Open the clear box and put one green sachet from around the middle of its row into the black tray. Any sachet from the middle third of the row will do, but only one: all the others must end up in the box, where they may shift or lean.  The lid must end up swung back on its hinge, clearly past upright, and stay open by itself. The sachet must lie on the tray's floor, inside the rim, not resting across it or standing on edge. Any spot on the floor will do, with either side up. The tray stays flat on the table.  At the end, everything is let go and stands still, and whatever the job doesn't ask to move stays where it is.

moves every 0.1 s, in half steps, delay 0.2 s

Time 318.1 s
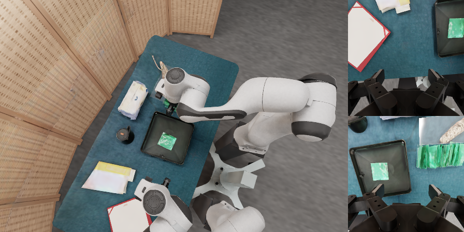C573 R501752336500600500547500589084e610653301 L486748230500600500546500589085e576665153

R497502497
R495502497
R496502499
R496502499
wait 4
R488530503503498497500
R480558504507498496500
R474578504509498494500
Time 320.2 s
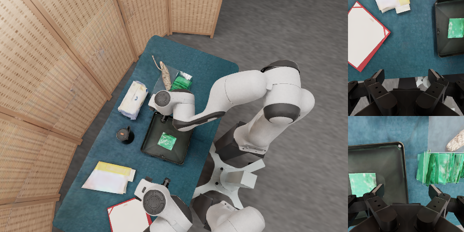C573 R493784337506599514541484590084e587657316 L486748230500600500546500589085e576665153

R464582512505500497500
R473576516
R481570516
R488552519
R492534520
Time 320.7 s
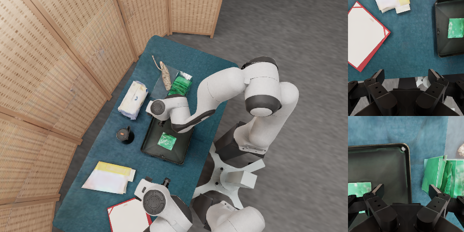C573 R489799337509598518539480590084e575663323 L486748230500600500546500589085e576665153

R494514522
R497502523
R501494522
R503492522
R507492521
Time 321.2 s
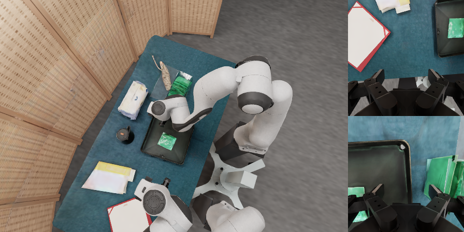C573 R490806339509598518540480590084e571666326 L486748230500600500546500589085e576665153

R511492520
R513492522
R515490521
R515488523
R517486523
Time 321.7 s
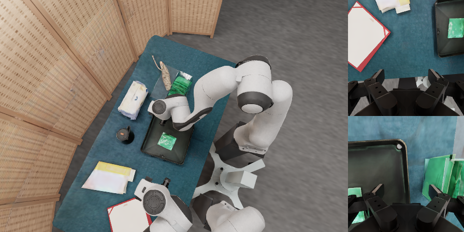C573 R491807341509598518540480589084e571666327 L486748230500600500546500589085e576665153

R515484521
R512484520
R507480513
R502476508
R498466500
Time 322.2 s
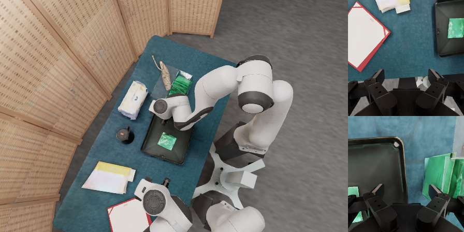C573 R492807341509598518541480589084e572665327 L486748230500600500546500589085e576665153

R494454493
R499428488497500503500
R509406486494502501500
R525376491490504502500
R538356496488504503500
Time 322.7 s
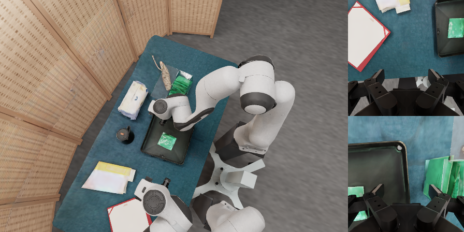C573 R490803340507598517541481589084e574664325 L486748230500600500546500589085e576665153

R549342498486504503500
R554340496486502503500
R558342492486502503500
R557346488487502505500
R556350486485502505500
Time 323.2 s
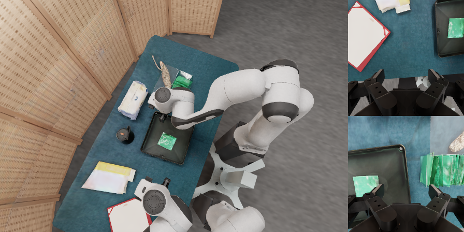C573 R492780338504600509545490589084e590656315 L486748230500600500546500589085e576665153

R556352486485500505500
R545394490488500503500
R532436489492498500500
R520470488492498500500
R515492486491496498500
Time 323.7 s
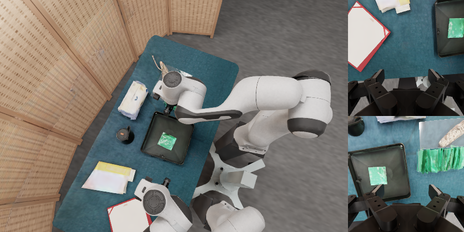C573 R498755337499600503547497588084e607653303 L486748230500600500546500589085e576665153

R514498487491496496500
R512498489493496495500
R509496492495498497500
R505494495
R502492498
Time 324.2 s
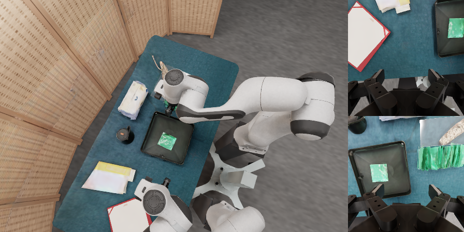C573 R500754336500600501547499588084e609653302 L486748230500600500546500589085e576665153

R500492500
R500492502
R498494502
R498498502
hold
